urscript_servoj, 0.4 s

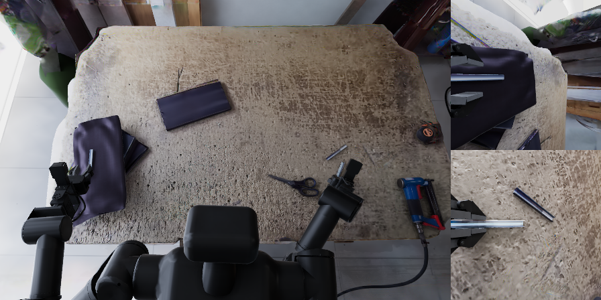R joints -2 -1 -29 -114 17 79 21, 404 -470 20, 54 -24 -81, -40 -91 0, 13. L joints 47 42 44 -119 57 37 1, 358 549 143, 81 11 -57, 13 -99 0, 39. Camera 20 -13 1244, 37 2 -93, 5 -100 0
servoj([-0.0356, -0.0149, -0.5023, -1.9976, 0.3019, 1.3782, 0.3670]) # right
rq_move(225) # right
servoj([0.8275, 0.7264, 0.7744, -2.0834, 0.9862, 0.6457, 0.0095]) # left
rq_move(161) # left

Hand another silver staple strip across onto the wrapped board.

servoj([-0.0051, -0.0910, -0.3016, -2.2099, 0.5446, 1.5579, 0.6493]) # right
rq_move(255) # right
servoj([0.9076, 0.7615, 0.7271, -2.1607, 0.8529, 0.5148, -0.1606]) # left
rq_move(159) # left
